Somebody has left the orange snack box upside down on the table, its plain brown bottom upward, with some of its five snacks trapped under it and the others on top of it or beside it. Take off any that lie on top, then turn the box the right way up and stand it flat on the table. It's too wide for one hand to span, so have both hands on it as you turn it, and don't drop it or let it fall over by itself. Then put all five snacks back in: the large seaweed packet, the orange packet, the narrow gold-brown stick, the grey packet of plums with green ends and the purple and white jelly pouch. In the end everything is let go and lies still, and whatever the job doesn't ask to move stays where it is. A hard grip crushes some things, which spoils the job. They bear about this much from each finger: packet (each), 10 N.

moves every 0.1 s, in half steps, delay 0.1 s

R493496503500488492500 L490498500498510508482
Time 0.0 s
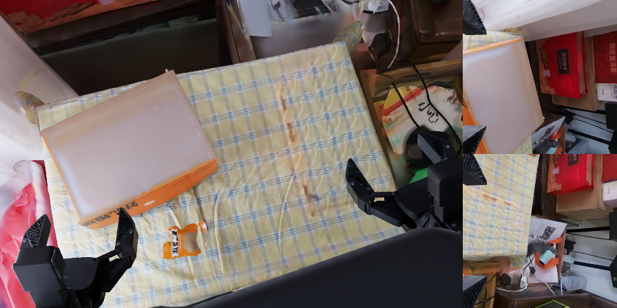C579 R551694293471558576593499536108e598623171 L442694266494558581600497509109e449623136

R485490505499476484500 L480494500496520518482
R462492517503458476500e587514573 L465498503496534530467
R442500523504448470500e597528606 L458504506495544536475e390482516
R426510530508442471500 L451514508496546540466e384480527
R416514532509440475500 L452516515498548540476
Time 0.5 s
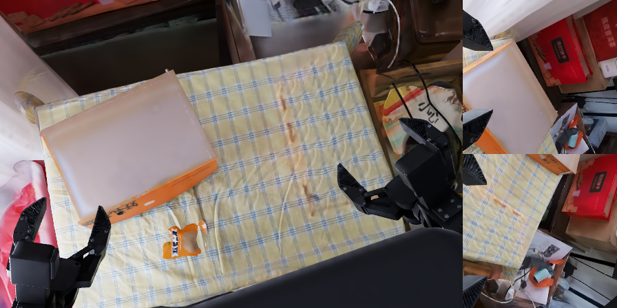C579 R541695295459565564572479566108e612626188 L434695267504561579595522478071e432620139

R416528532511440476486 L454526513498548538474
R411528535515440479486 L452528517501548537484
R408534532516440481472 L454536515503550535491
R405534533520438484478 L452540517504550538500
R403540533521438486469 L454550515507548536500
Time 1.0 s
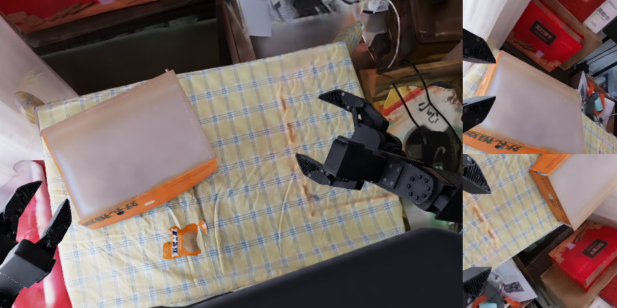C579 R519704302442568545523460589083e618635220 L423703271518563576564551443046e410617150

R405544533523440488478 L458556516508548532500
R402546531526442493468 L462566517505536526500
R402548531527444495477 L466570517506526520500
R410546522525450497485 L485564513504514509500
R418542520523458499495 L492556511
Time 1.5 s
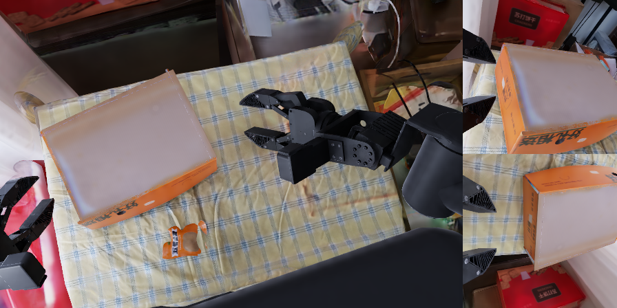C579 R494717308427563525473439575045e607642243 L415720274527564572533564431046e401621164

R435538509515474499500 L502528509
R446530503506488499500 L501510504
R468516497 L500498502
R486504499
hold
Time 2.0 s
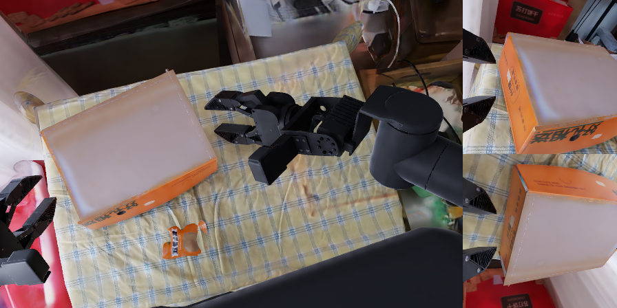C579 R486722309425563522466436569045e598646250 L415722275527564572534564431046e402624167

hold
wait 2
R485502493 L513506507
R472506488502498502500 L526510514498498502500
R468508487 L533508517
R473508490 L531504517
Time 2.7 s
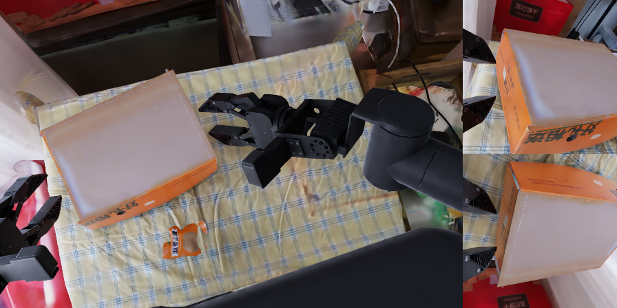C579 R481724307424562521466435568045e595647250 L419723277526564572534564431046e404626167

R479502492 L522502513
R483500492 L517502508
R491500494 L511500504
R491498492 L510500502
R493498493 L510498502
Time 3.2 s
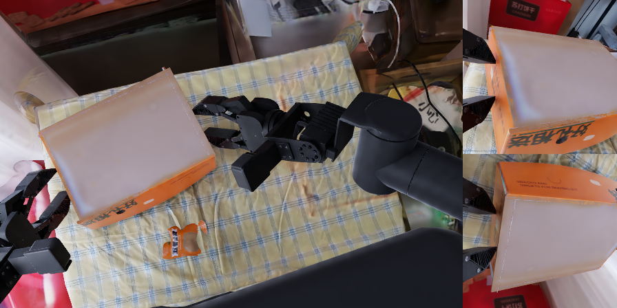C579 R479724307425562522466435568045e593648250 L420724278525565572534564431046e405628167

R493498493 L510498502
R493498493 L510498502
R493498493 L508498502
R493498493 L508498502
R493498493 L510498502
R493498494 L508498502
R491498492 L510498502
R491498492 L510498502
R491496492 L510498502
R491496492 L510498502
R486480489 L517480506
R484462489 L517462506
R496428491495498503500 L529426510501506494500
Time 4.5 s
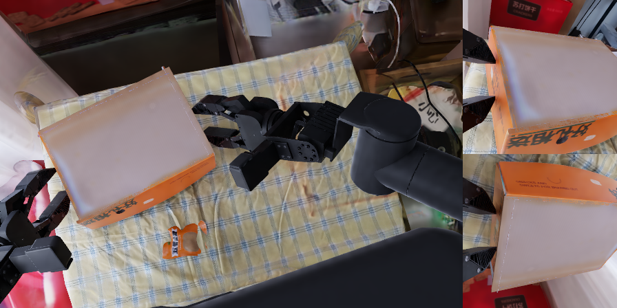C579 R479722308426563523466436569045e595647250 L420722279524566572534564431046e404627167

R506404493491496504500 L540404514500508490500
R525422505482492509500 L559422529496514479500
R542454515471488510500 L576454536490518469500
R530476514480492506500 L563470533495514476500
R525474515480494508500 L559470531495514476500
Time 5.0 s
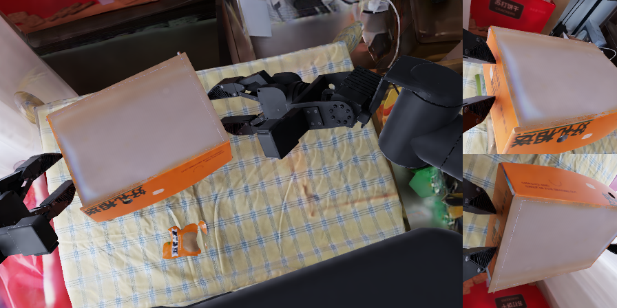C579 R488709311424564510464446576045e602642253 L429709284538566564536553423046e400623170

R532472503467490510500 L567474524486516469500
R542466507465490511500 L575460524488516461500
R537462498465492513500 L569458514488514461500
R534464485463494513500 L565462501485512462500
R533466480463494511500 L564462495485510462500
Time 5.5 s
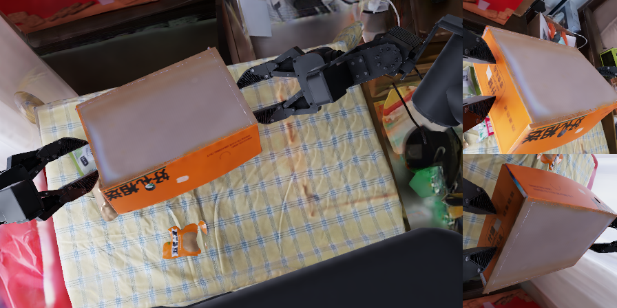C579 R502704309420557481461474589045e604638258 L442704285565560546539526412046e401629178

R534466476463496511500 L564462489485508462500
R532466474463498511500 L562464486483508462500
R530468474463500511500 L559466484481506461500
R530474472461502510500 L554468485481504461500
R530478472459502510500 L552472484479502463500
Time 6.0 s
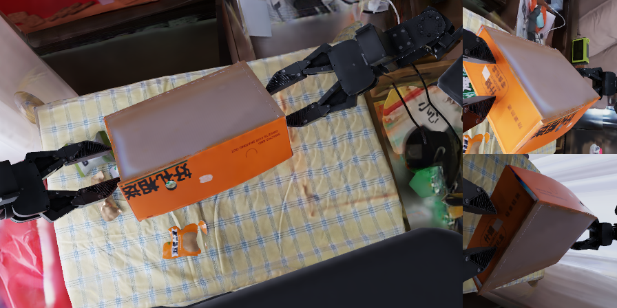C579 R512697303416541464461503592045e606636258 L454697280583544534539496408046e403632181

R530480474460504508500 L548474485479500463500
R527484477460506506500 L543476489477498465500
R525486479460506504500 L539482490476498466500
R520490484460506504500 L532484492476498468500
R517490487461506502500 L530486494474498468500
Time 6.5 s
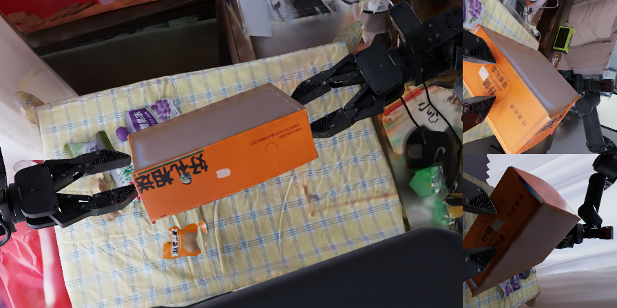C579 R519693299413525457465531588045e608636257 L461694277592527528536468412046e405636182

R513492488461510502500 L525488497474496470500
R510492490461510502500 L522490501473494472500
R511496488459510500500 L521490498471494472500
R508494489461512500500 L519490498471494472500
R509494488461512500500 L518492500473494474500
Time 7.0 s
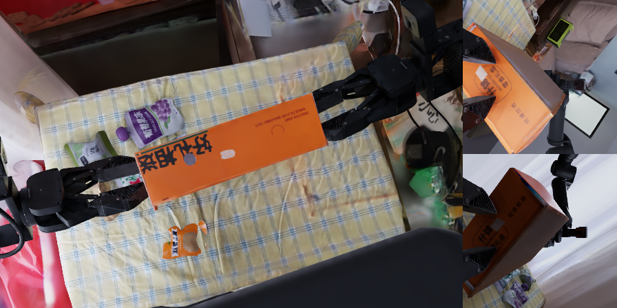C579 R523691297409509459472560575045e609636255 L464692276595511529529439426046e408639184

R509494488461512500500 L520494500473492474500
R506496489462514498500 L518492502471492474500
R506498489462516498500 L518492502470490475500
R511498486464514499500 L516490503472488478500
R513496486464514499500 L515490499472490478500
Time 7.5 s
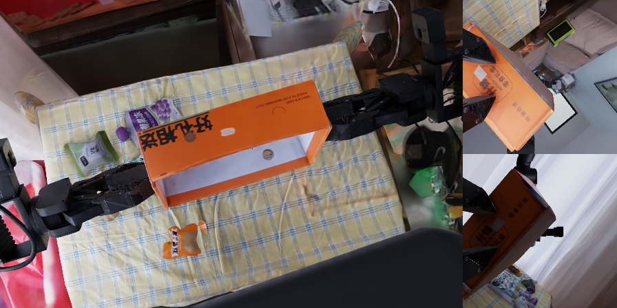C579 R526690295404498471482583553045e612635252 L467691276593500536520417448046e410640184

R515496489464516497500 L517494495470490479500
R515498489462518496500 L517496497469488481500
R517498487462518496500 L519496496469488481500
R517500487464518495500 L519494498469488481500
R521504488465518493500 L523498497469488483500
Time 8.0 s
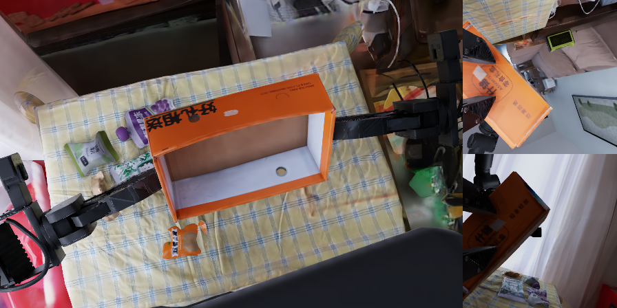C579 R530690294401495491493597523045e618632245 L470691276588497548508403479046e413641180

R525506487465518493500 L527502495468486485500
R530510486465518493500 L534506495468486485500
R531514486465518493500 L536508495468486487500
R535518487467520491500 L538512496468484489500
R535520487467520491500 L538514494469482490500
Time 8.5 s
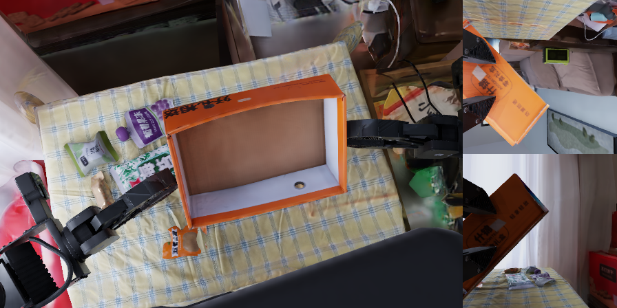C579 R538693293401503510502600494045e624628238 L477694276579505561500400508046e421643172

R538522485468520489500 L540518492469482490500
R537524487468522487500 L540520492469482492500
R535526487468522487500 L540520494469482494500
R534528485468520485500 L540520494468482495500
R533528487471520484500e526464475 L540522494468482495500
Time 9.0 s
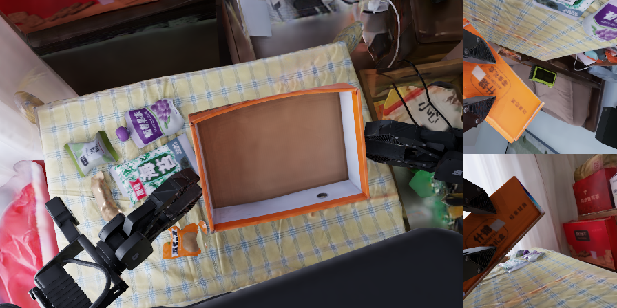C579 R547700293406520528509593465045e629622230 L485701276567522571492407536046e434644163

R532528484473520484500 L540522494468482497500
R528534481471520482500 L538528496469480500500
R526536483471522482500 L540528496469480500500
R524540484473520480500 L540536494467482501500
R520544484473518480500 L540538496469482504500e544496487
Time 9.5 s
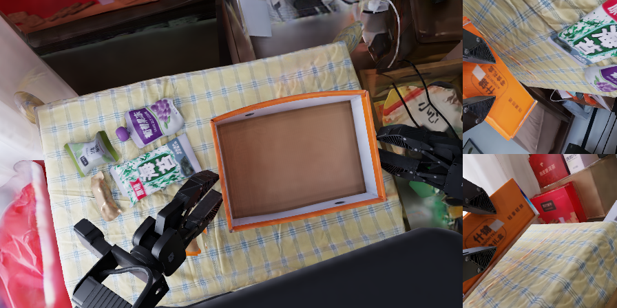C579 R555711291419544539515579441045e633616224 L491711276552546572486421560046e448644156

R515542487477516483500 L538540496474486505500e526500495
R510538490483512484500 L540532494479492504500
R502530490486508489500 L533528499483492503500
R495518493491506494500 L530516502490494500500e500506508
R491514492 L527514499495498497500e475506511
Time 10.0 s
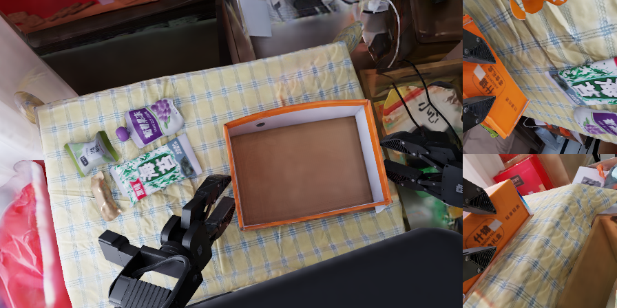C579 R559720291430558541517569430045e633615221 L495720275542560568482432571046e455645156

R488514489 L525510499
R486512489498498502500 L525508499
R484510490 L522506501500502498500
R484510489 L524504501e475506513
R484508490 L527504499e469506514
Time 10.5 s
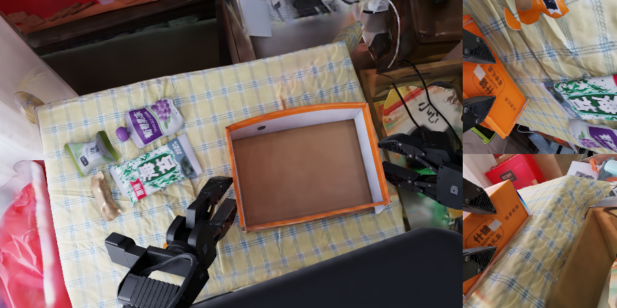C579 R559724291431560541517569429045e632618221 L495725275541561568482433572046e451646158

R482506486498496502500 L525502499501506496500
R483502484 L523500497499504496500
R485500485 L522496494
R485498485497496504500 L522496494
R485498483497496504500 L522496494
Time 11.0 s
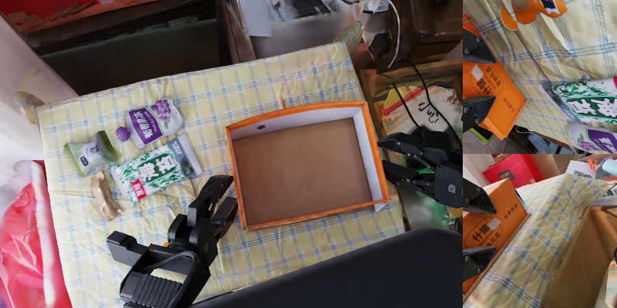C579 R559725292432560541517568429045e631619221 L495726276541561568482432571046e447646159

R485498483497496504500 L522496494
R485498485497496504500 L522496494
R485498485497496504500 L522496494
R485498483 L522496494
R485498483 L522496494
R485498485 L522496494
R485498485 L522496494
R485498483 L522496494
R509490488 L500490490
R530484494 L477486485
R538470502 L467480491491498496500
R538458512 L462482498478490496500
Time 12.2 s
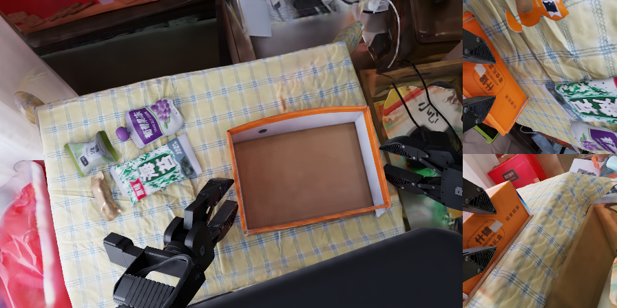C579 R564721291430559539517568428045e634613223 L492723273543564564480437576046e446646159

R536432514 L453478509465482493500
R541414517 L438480512455476491500e509512518
R543416519 L426482523454472495511e504524540
R540424514e513450476 L421488527453472499511
R534452511e505478475 L416494532454476503528
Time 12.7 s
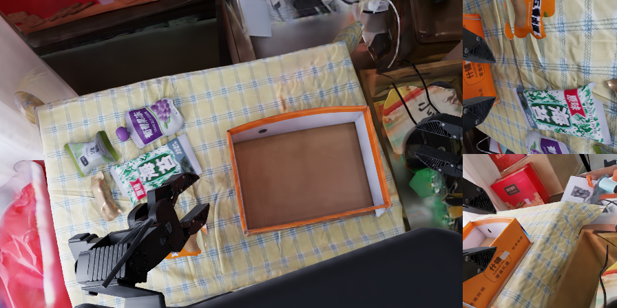C579 R572703295429559538518567428045e639600225 L478722274536583542462472588053e446649166

R531472517 L411500535456480507523e470538606
R518490510 L413512535461490512527e442528615
R507496506 L420518532466502517517
L440526524477504514511
L461530521486502509500
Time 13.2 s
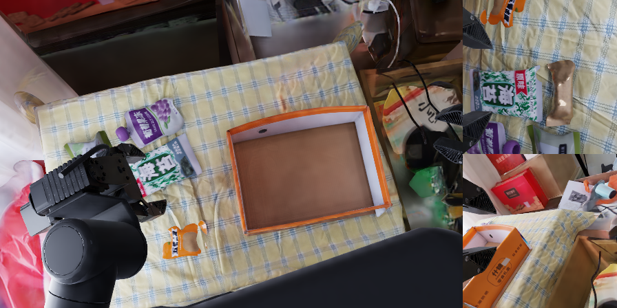C579 R576700297430559539517568428045e639598222 L457726280525596513457499590086e439655188

L483522505491500504500e470496528
L493508503e473494513
L496500501
hold
hold
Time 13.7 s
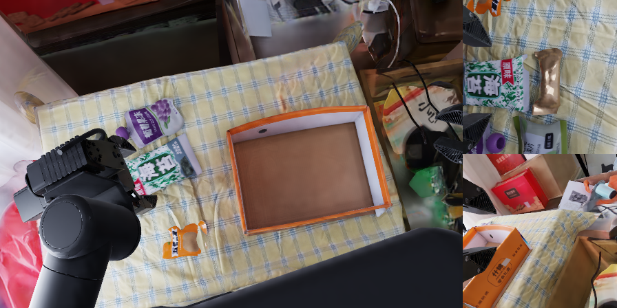C579 R575700297430559539517568428045e639598222 L456728280524597510457501590087e436655193

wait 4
L498506502
L495512505502500502500
L493514505
L495514505500498502500e479494512
L497512505e475494513
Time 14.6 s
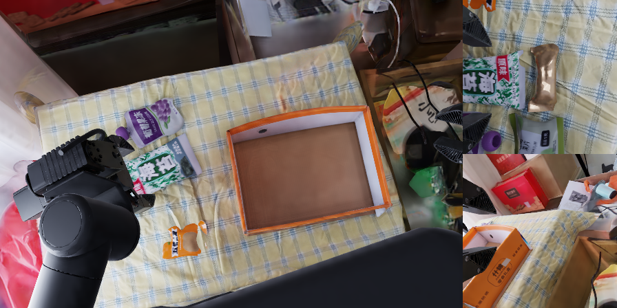C579 R575700297430559539517568429045e639598222 L455731282522597511456500590087e435655194

L493512503
L498514500
L500516498
L502516498
L502512498e489496506
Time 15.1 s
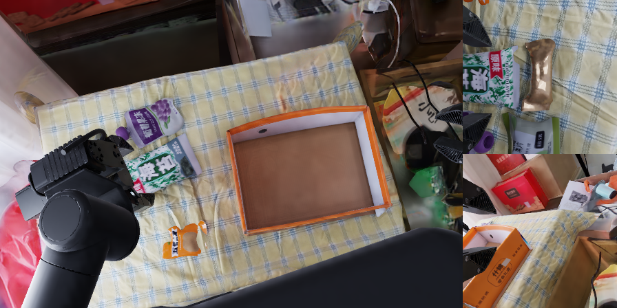C579 R575700297430559539517568429045e639598222 L455734282522597511456500590087e433654195

L502512500e487496505
L498512502
L500510500
L500508498
L502506498
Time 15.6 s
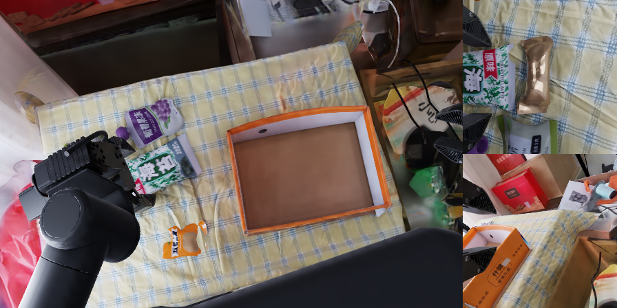C579 R575700297430559539517568429045e639598222 L454736282522597511456500590087e432654196

L502506500
L502506500
L502506500
L502504500e491496504
L502504500e489496504
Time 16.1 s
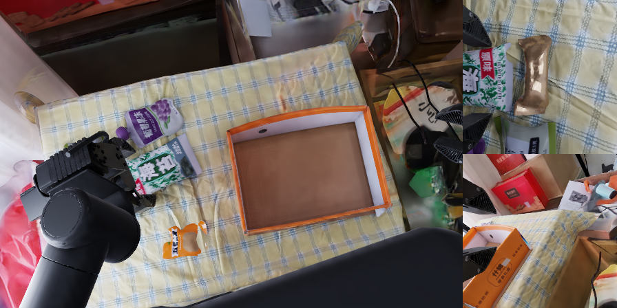C579 R575700297430559539517568429045e639598222 L455737282522597511456500590087e432654196

L498504500
L500506498
L500500500
hold
hold
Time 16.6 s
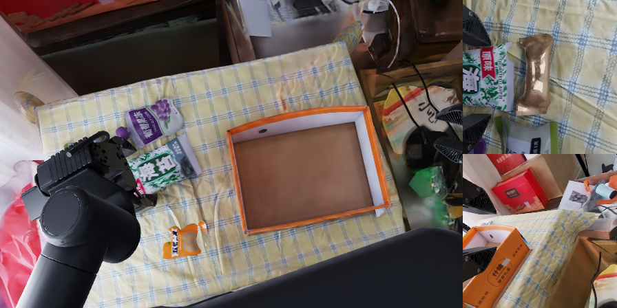C579 R575700297430559539517568429045e639598222 L455737282522597511456500590088e431654197

hold
L500496498500500500492
L499492496500498500492
L499492496500498500486
L499496496498500500489
L498496498500500500493
L498496502
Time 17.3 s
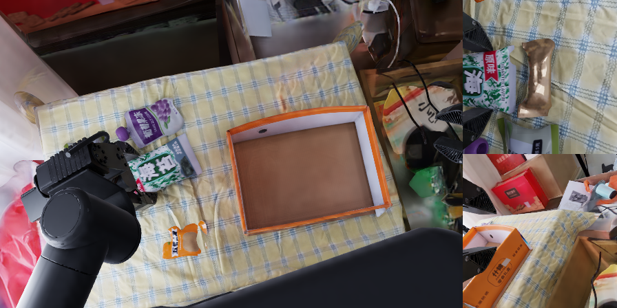C579 R575700297430559539517568429045e639598222 L455736282522597511456500590074e430653196

L498482500
L496468499
L498448502e473490505
L500434500e465486509
L501440504
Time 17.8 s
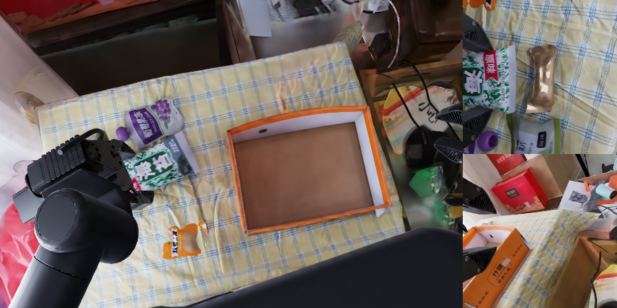C579 R575700297430559539517568429045e639598222 L454726281522597511455501589074e427652196

L503458505
L500480500
L500494500e491496506
Le493496507
hold
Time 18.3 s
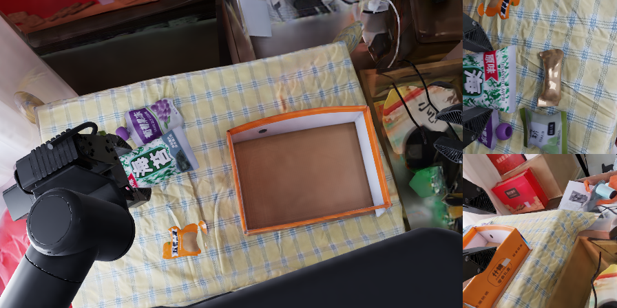C579 R575700297430559539517568429045e639598222 L455721281522597511455500589074e423651198

hold
hold
L520474504
L537450508498500500500
L580438510
L608438510498502498500e516500581
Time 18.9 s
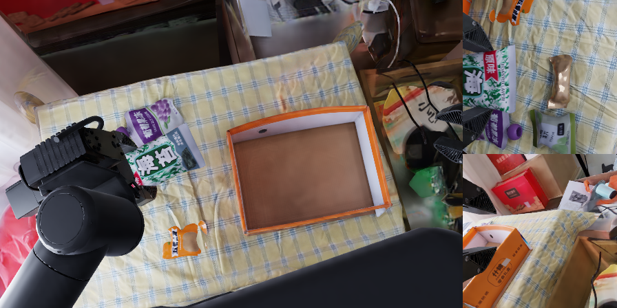C579 R575700297430559539517568429045e639598222 L461713282521597510454501589074e425651204

L634454505496504497500e527498596
L631468509500506500500
L638492502498510500500
L633504499498514500500
L631516497500516500500
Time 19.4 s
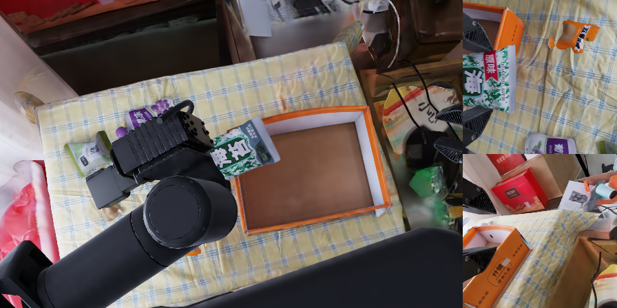C579 R575700297430559539517568429045e639598222 L495707283524597507459504591074e437651222

L628528494500516500500
L622544493500518500500e589506514
L615556489500520500500e585504503
L586568489502520502500
L564576489502518500500
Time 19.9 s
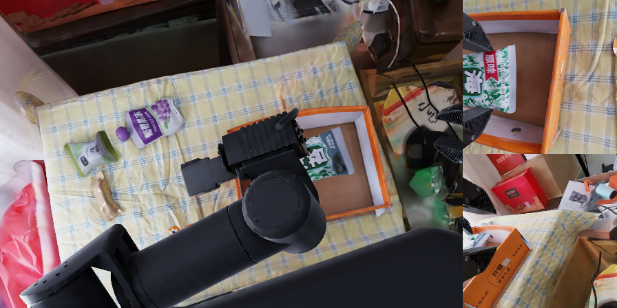C579 R575700297430559539517568429045e639598222 L524718283524597506475501597074e456653227

L529576490500512502500
L504564503504510503500
L495548505504506503500e501502496
L497542495
L498522498498500500513
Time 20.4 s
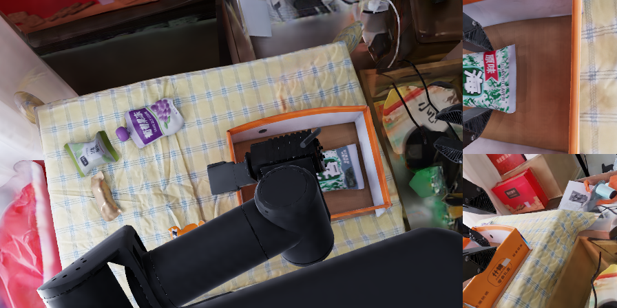C579 R575700297430559539517568429045e639598222 L528734281524597505481500598074e459652228

L498506502500500500513
L498500502500500500511
L498500500500500500505
hold
hold
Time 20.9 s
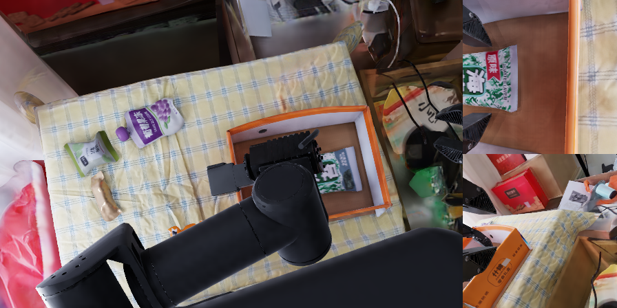C579 R575700297430559539517568429045e639598222 L528734281524597505482500598087e457652228

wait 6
L498468502501500496500
L496434501500500490500
L475404503503502466500
L453392500505500446500
L413416488504496440500
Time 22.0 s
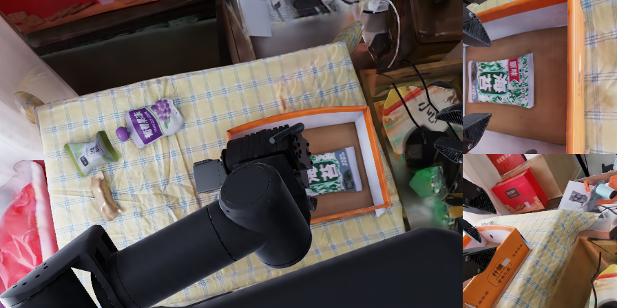C579 R575700297430559539517568429045e639598222 L522715280551586505484504599087e440651218

L403436474505498438500
L390476469519510465507
L394500470537520491507e431468388
L427510469545528511507e456472417
L443518468547530522500
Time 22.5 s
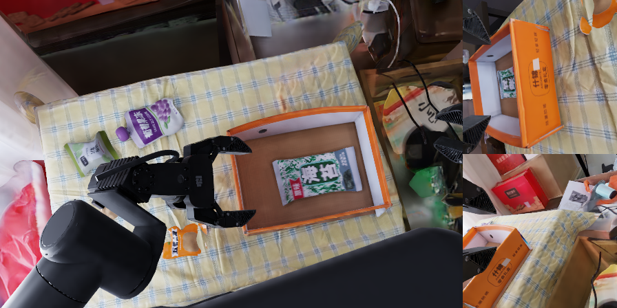C579 R575700297430559539517568429045e639598222 L501710274567573514498483599093e417647195

L458514475547534528500
L461518473544534534500
L471516474541534537505
L473516474539534539505
L477516475537536540506
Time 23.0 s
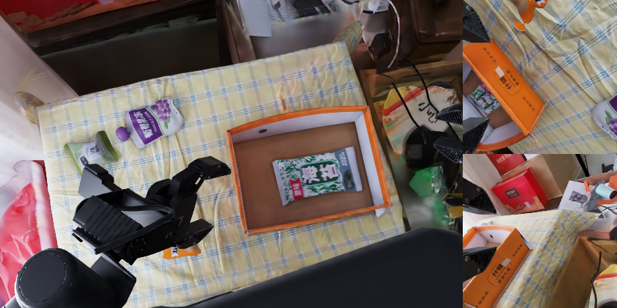C579 R575700297430559539517568429045e639598222 L490714270548583529537451579097e407639188

L472518476534536542500
L476518477529536545500
L474520476527536546500e502500488
L478520477525538548500e508506489
L477524473520536549500
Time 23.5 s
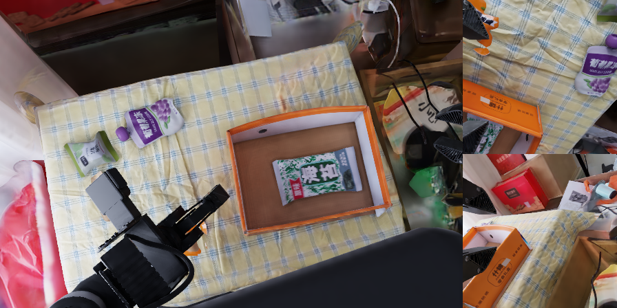C579 R575700297430559539517568429045e639598222 L481718266522588542579459545101e405637186

L481526474518536549500
L479528475516536550500
L481528474509534547500
L483528474504532542500
L483532476501520525500
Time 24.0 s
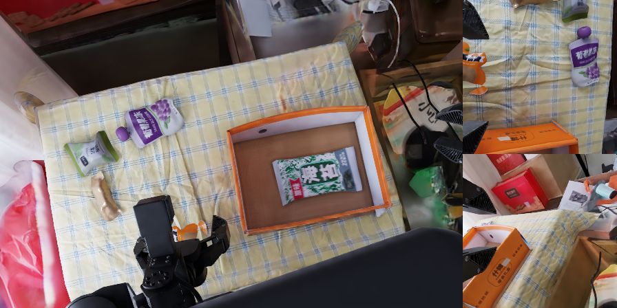C579 R575700297430559539517568429045e639598222 L475725260498587550599495513101e407638187

L484538470500512512500
L488524479499506506500
L497510487
hold
hold
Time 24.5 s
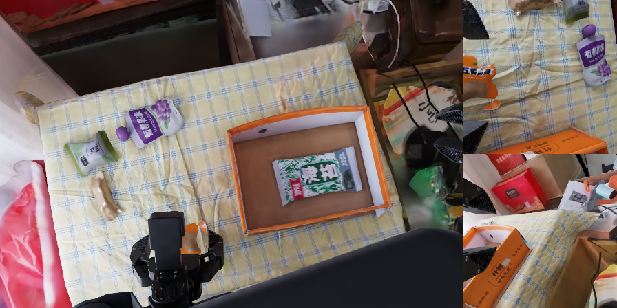C579 R575700297430559539517568429045e639598222 L473729256496587550600500508101e408639187

L504514503
L507528506502498500500
L505534505
L504534499
L501526496
L502518498
